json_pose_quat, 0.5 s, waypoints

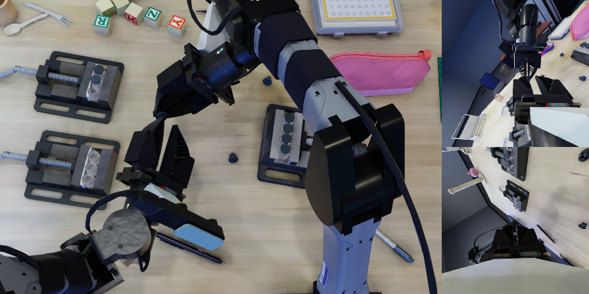R 321 43 164, -29 75 -59, -13 -64 -76, 11. L 283 27 178, 96 -27 -1, -18 -65 -73, 31. Camera 8 -2 859, 33 -7 -94, -1 -100 7
{"right": {"position": [0.321, 0.043, 0.164], "rotation": [0.422, -0.892, -0.006, 0.161], "gripper": 0.011}, "left": {"position": [0.283, 0.027, 0.178], "rotation": [0.193, -0.606, 0.369, -0.678], "gripper": 0.031}}

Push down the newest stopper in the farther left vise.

{"right": {"position": [0.322, 0.043, 0.162], "rotation": [0.422, -0.892, -0.008, 0.160], "gripper": 0.000}, "left": {"position": [0.282, 0.034, 0.174], "rotation": [0.208, -0.601, 0.358, -0.684], "gripper": 0.032}}
